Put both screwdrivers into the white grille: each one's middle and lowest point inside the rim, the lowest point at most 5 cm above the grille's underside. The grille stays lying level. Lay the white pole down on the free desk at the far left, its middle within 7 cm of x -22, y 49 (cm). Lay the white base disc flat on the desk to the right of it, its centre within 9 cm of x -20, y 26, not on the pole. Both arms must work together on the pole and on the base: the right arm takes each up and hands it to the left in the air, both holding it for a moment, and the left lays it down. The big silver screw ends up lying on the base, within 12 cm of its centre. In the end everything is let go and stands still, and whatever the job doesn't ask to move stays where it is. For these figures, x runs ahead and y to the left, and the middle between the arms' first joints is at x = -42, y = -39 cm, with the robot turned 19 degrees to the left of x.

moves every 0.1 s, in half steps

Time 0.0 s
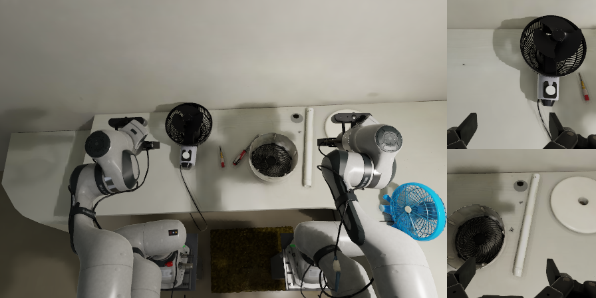C562 R601725373500589546600501499089e588673224 L419726372502589546600497501089e439675223

R515516512498500500460
R531530527494500501460
R556556548490500499460
R567564561488498499460
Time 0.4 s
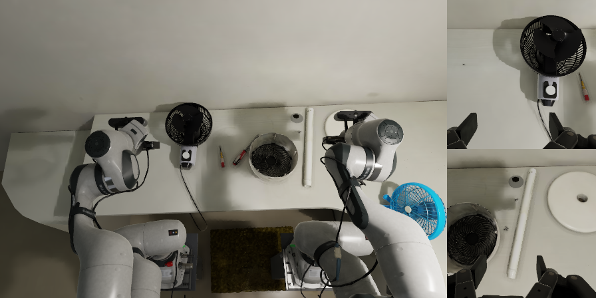C562 R607731377500590543600501499067e589667230 L419726372502589546600497501089e439675223

R576572566488498499460
R578572568488498499460
R574572568488498499460
R574572568486498500463
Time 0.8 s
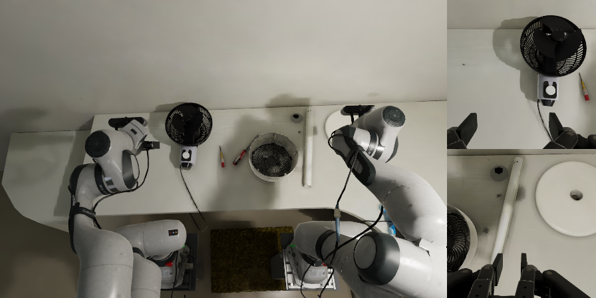C562 R625749392500595532600500500022e595651261 L419726372502589546600497501089e439675223

R574572568486500500473
R576572570488500501483
R576572570488498501493
R576574568488498501500
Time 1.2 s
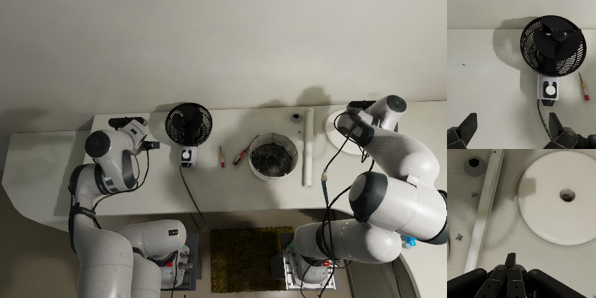C562 R641765405500597523600500500000e597649293 L419726372502589546600497501089e439675223

R574572570486498500500
R574574570486498500500
R576572570486498502500
R576572568488498501500
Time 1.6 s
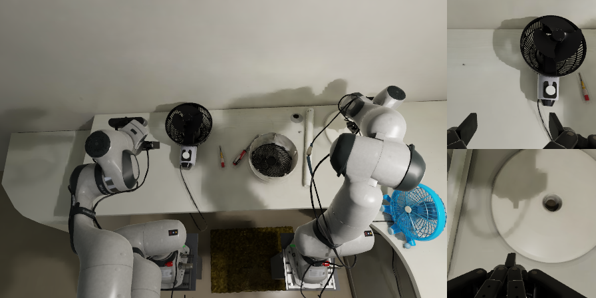C562 R657781419500599513600499502000e596659324 L419726372502589546600497501089e439675223

R574572568488498501500
R572574569486500502500
R570570567486500502500
R567564563488498501500
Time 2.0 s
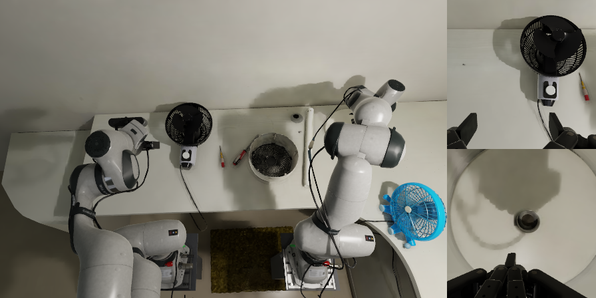C562 R672796432501600503600499502000e603677345 L419726372502589546600497501089e439675223

R550546549492498501500
R536532534494500503500
R516514516
R503504508
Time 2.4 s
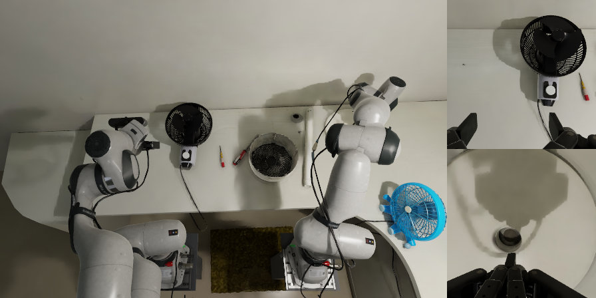C562 R678802438500600500600500502000e608688352 L419726372502589546600497501089e439675223

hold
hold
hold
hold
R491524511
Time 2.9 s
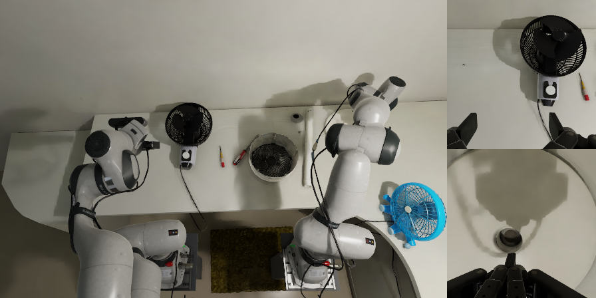C562 R677802438499600500600501502000e608689352 L419726372502589546600497501089e439675223

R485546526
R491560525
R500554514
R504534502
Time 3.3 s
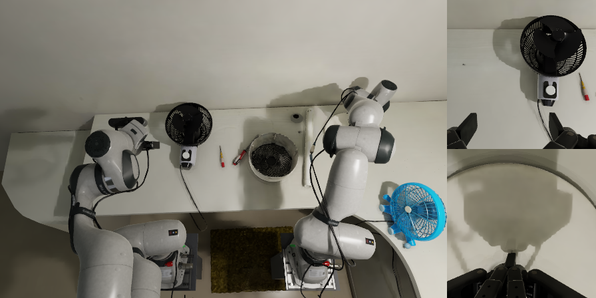C562 R675812441499600500600501502000e609695355 L419726372502589546600497501089e439675223

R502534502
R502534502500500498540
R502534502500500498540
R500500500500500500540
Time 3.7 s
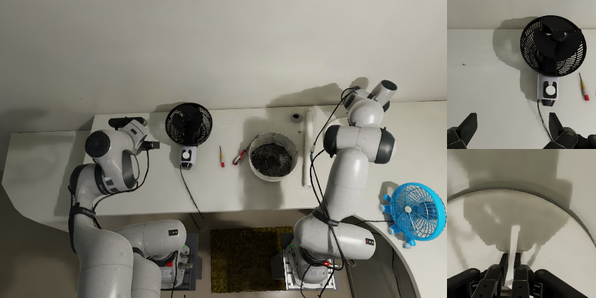C562 R675812441499600500600501502017e609695355 L419726372502589546600497501089e439675223

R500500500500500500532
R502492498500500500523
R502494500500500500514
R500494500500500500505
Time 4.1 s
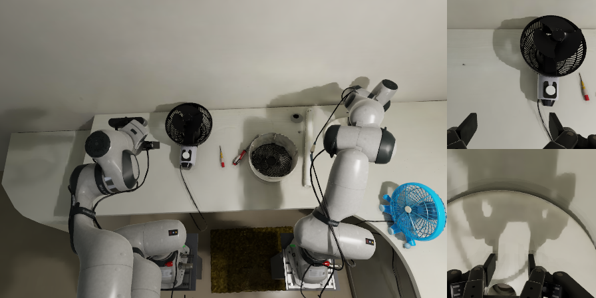C562 R675811441498600500600502502045e609694355 L419726372502589546600497501089e439675223

hold
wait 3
R502472498
R501444494
R490440447500498498460
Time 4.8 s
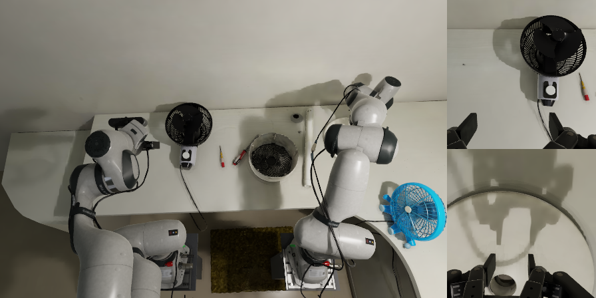C562 R675803440499600500600501502044e608689352 L419726372502589546600497501089e439675223

R481462403498498498460
R479498400500498496460
R484506429502500498468
R495506468500500498478
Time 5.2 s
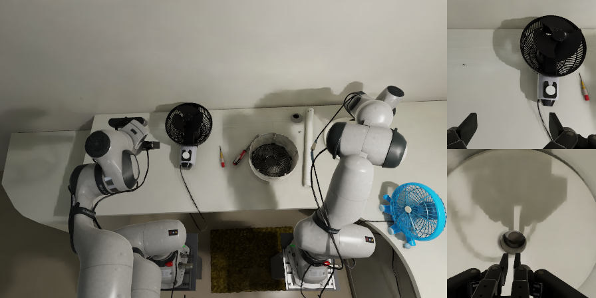C562 R672802423500600500600500502007e604676345 L419726372502589546600497501089e439675223

R499502490500500500488
R500496504
hold
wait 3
R497518512
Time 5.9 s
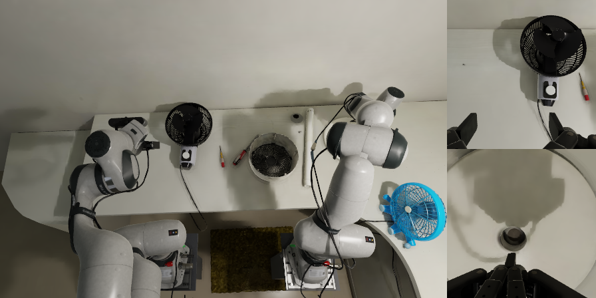C562 R672802423500600500600500502000e604676345 L419726372502589546600497501089e439675223

R496534523
R501550524
R504550518
R503538508
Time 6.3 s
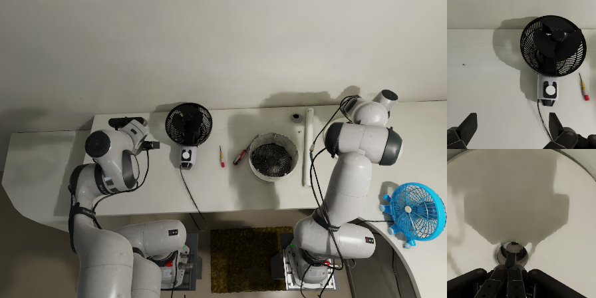C562 R671810426500600499600500502000e605682349 L419726372502589546600497501089e439675223

R501530506
R500524504
R502520502
R502512502500500500540
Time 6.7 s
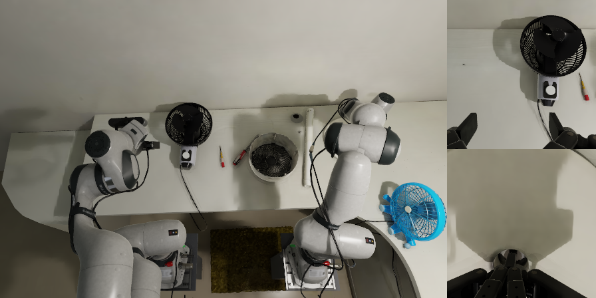C562 R671816426500600499600500502002e606685350 L419726372502589546600497501089e439675223

R500504502500500500540
R500500504502500500540
R500502500500500500534
R500484500500498500534
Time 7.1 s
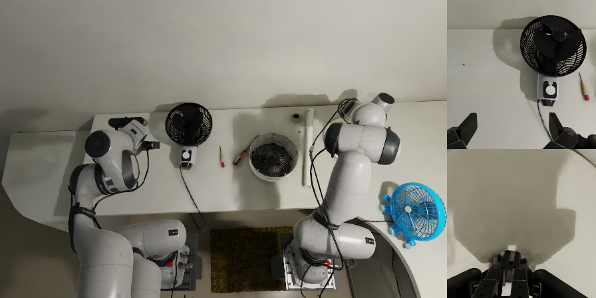C562 R671816427500600499600500503011e606684350 L419726372502589546600497501089e439675223

R500466500500498500534
R494432499500498500534
R490408497502498500534
R472398487500496500534
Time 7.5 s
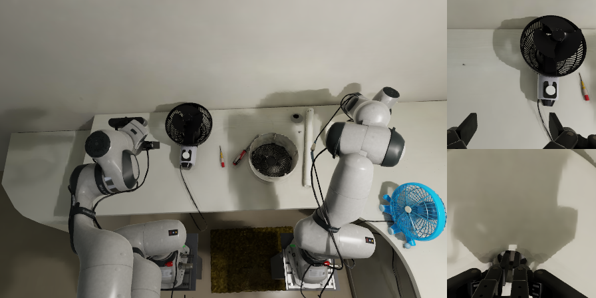C562 R669803426499600500600501505011e604678345 L419726372502589546600497501089e439675223

R462402480500496500534
R447412474500498498534
R439420472500498498534
R442442470500498498534
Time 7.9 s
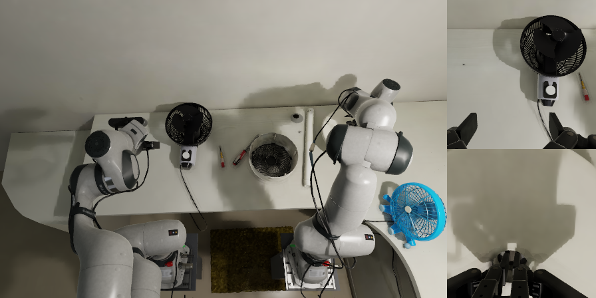C562 R658788422499600500600501507011e598666335 L419726372502589546600497501089e439675223

R451454477500498498534
R481472488500500498534
R496486496500500498534
R506494501500500500534
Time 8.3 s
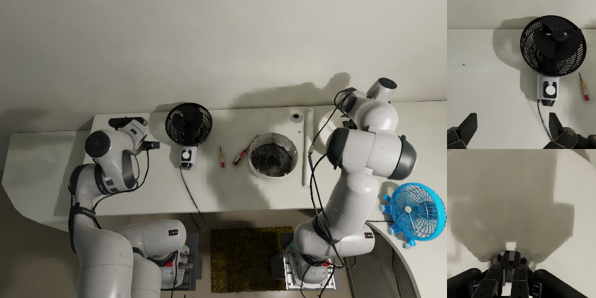C562 R653784419500600499600500507011e596661330 L419726372502589546600497501089e439675223

R506492501502500500534
R504490504502500500534
R502490504502500500534
R500492502500500500534
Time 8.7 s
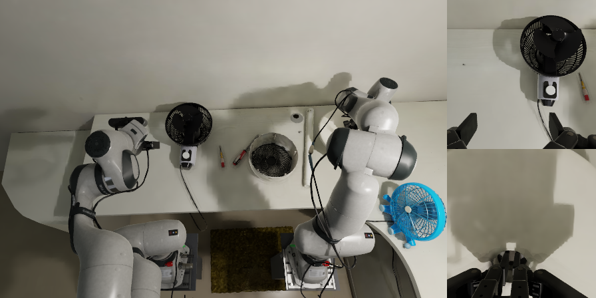C562 R653783419500600500600500507011e596661330 L419726372502589546600497501089e439675223

R500496500500500500534
R500498500500500500534
R500498500500500500534
R500498500500500500534
R479490490500498500534
R458480480500498500534
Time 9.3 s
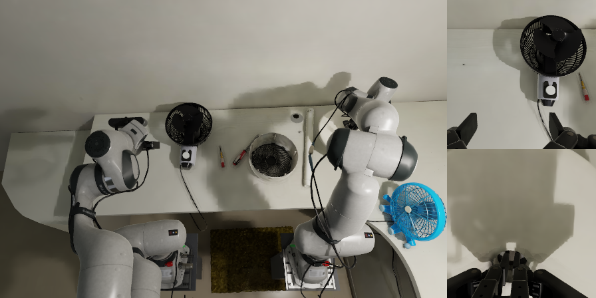C562 R653783419500600500600500508011e596661329 L419726372502589546600497501089e439675223

R424466468500498500534
R411460461500498498534
R401456456500496498534 L523504504495504489477
R398456455502496500534 L545506509491510477477
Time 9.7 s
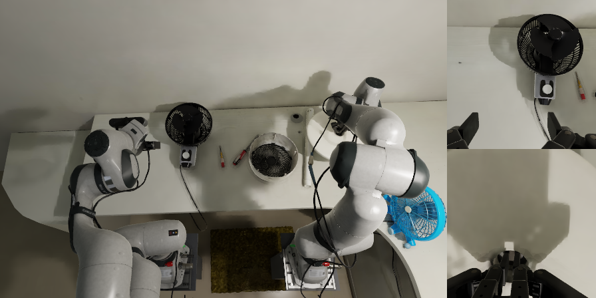C562 R635775412500600499599500510011e593653314 L420726372504589545600494501086e438674224

R396454453502498500534 L577508520486518461480
R396452453500498500534 L591510522483520454491
R395452455500496498534 L603512523480522448500
R395452457500496500534 L603510525480522446500
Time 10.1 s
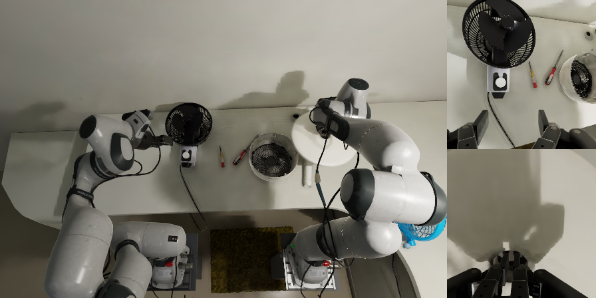C562 R610763401500600500599500513011e594648293 L441729376543585529590458490066e422663238

R395454455500498500534 L605510525480524444500
R395454455500498500534 L604510527480524446500
R397452457500496498534 L604508527480522446500
R395452455500496498534 L603506525480522446500
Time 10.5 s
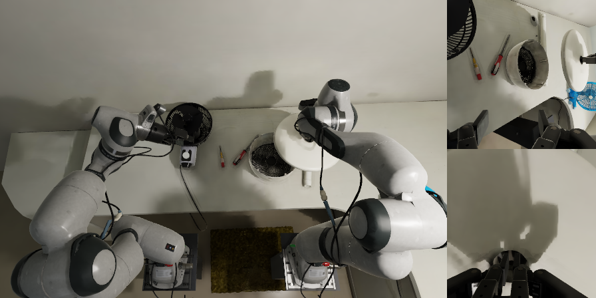C562 R587754392500600499599500516011e595647279 L463732380577564507564424486066e412653261

R395452455500496500534 L602510527482522446500
R395452457502498500534 L602510529482522444500
R395452457500498500534 L602510531480522444500
R393452457500496500534 L600510531480522446500
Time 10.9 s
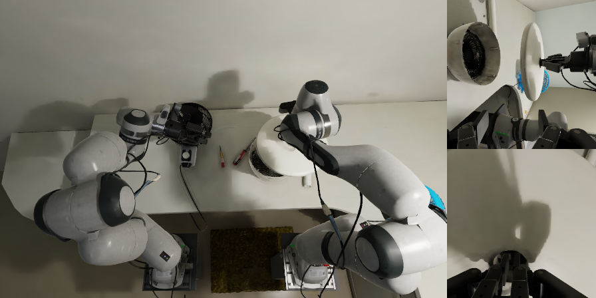C562 R565744382500600500598500518011e596649269 L485734384595527485526404492066e422649294

R403456462498498502534 L596510530482520450500
R414460469500498500534 L590508528485520451500
R439470478500498500534 L565504521488514461500
R450478483500498500534 L546502519491510473500
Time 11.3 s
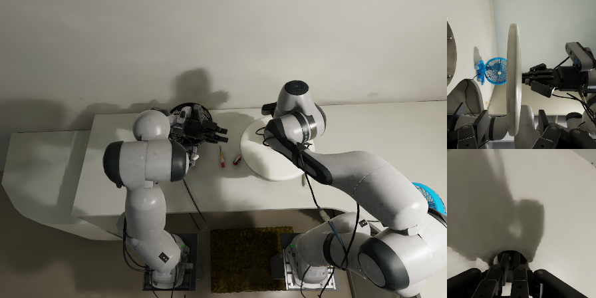C562 R550737376500600500598500520011e596649267 L502737388596495472495400502066e447658324

R479488492498500502534 L517494508497504488500
R492494499500500500534 L502492504
R498498502500500500534 L496498500
R498498502500500500534
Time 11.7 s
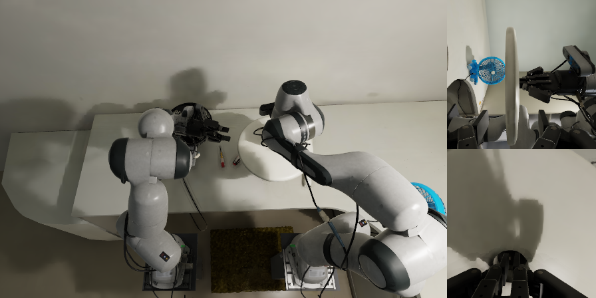C562 R548736375500600500598500520011e596649266 L504736389595491471492400503066e448660327

R496498502500500500534
R496498502500500500534
R496498502500500500534
R498500502500500500534
R500500502500500502534
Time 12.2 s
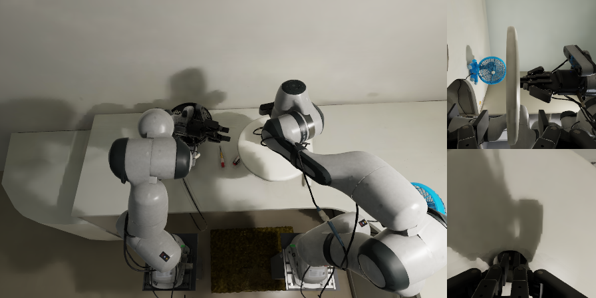C562 R548736375500600500598500520011e596649267 L504736389595492471492400503066e448660327

R498500500500500502534
R500500500500500500534
R500500500500500500534
R500500500500500500534
R500500500500500500534 L525498491
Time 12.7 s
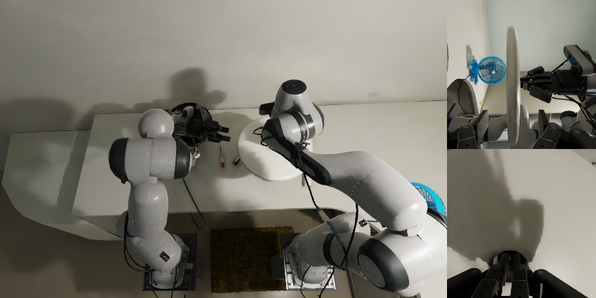C562 R548736375500600500598500520011e596649267 L504736389595492471492400503066e448660326

R500500500500500500534 L550496482
R500500500500500500534 L578496477
R500500500500500500534 L582496477
R500500500500500500534 L563498483
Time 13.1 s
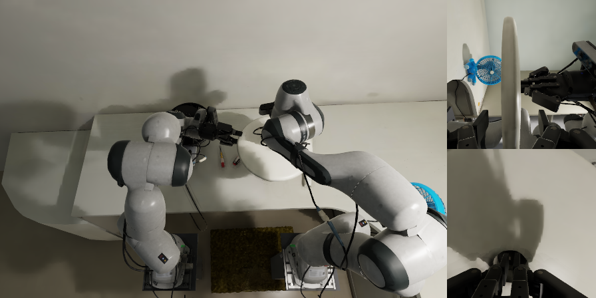C562 R548736375500600500598500520011e596649267 L519736384595492470492400502066e449658322

R500500500500500500534 L543498489
R500500500500500500506 L516498498498498498460
R500500500500500500506 L506498499498498498460
R500500500500500500506 L500500502500498500460
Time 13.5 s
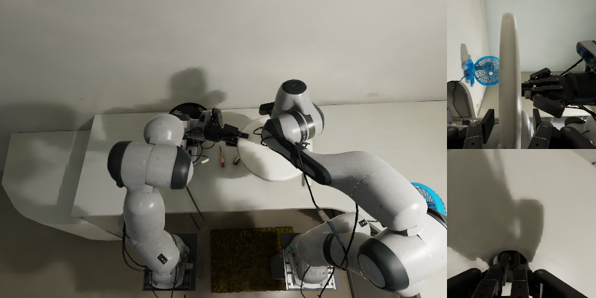C562 R548736375500600500598500520011e596649267 L523736383595491471492400503047e450657320

R500500500500500500506 L500498502500500500460
R500500500500500500506 L502498502500500500460
R500500500500500500506 L502500500500500500468
R500502500500500500506 L502498500500500498476
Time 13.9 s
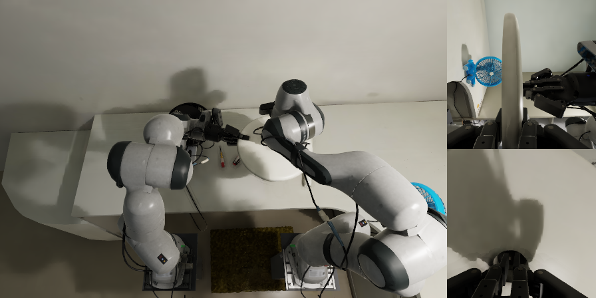C562 R548736375500600500598500520011e596649267 L523736383595492471492400503025e450657320

R500502500500500500506 L502496500500500498476
R500502500500500500506 L502496500500500498476
R500502500500500500506 L500496500
R500502500500500500506
R500502500500500500506
R500502500500500500506
R500502500500500500506
R500502500500500500506
R500502500500500500506
R500502500500500500506
R500500500500500500489
R500500498500500500489
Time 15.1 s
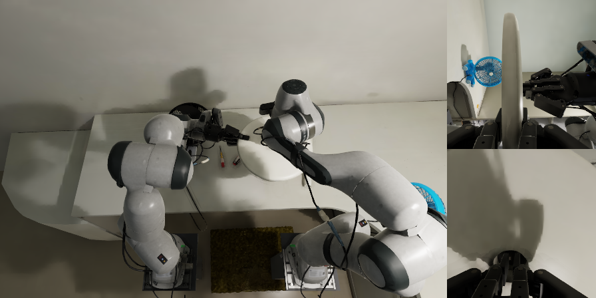C562 R548736375500600500598500520008e596649267 L523736383595491471492400503025e450657320

R500500498500500500489
R500500498
hold
hold
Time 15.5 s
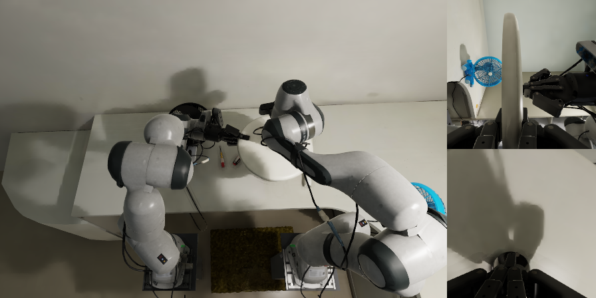C562 R548736375500600500598500520000e596649267 L523735383595491471491400503025e450657320

R500500500
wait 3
R500482500
R500464500
R500440500
R500432498
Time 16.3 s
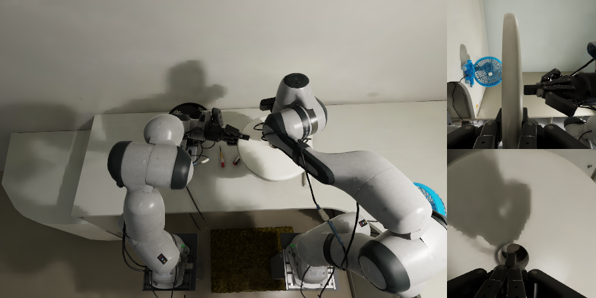C562 R548727375500600500598500520000e596649266 L523735383595491471491400503025e450657320

R530454519500504500540 L483502506500496500490
R560480538500508500540 L467502512500492500490
R593508560500510500540 L438500521500488500490
R596514566500510500540 L426500522500486500490
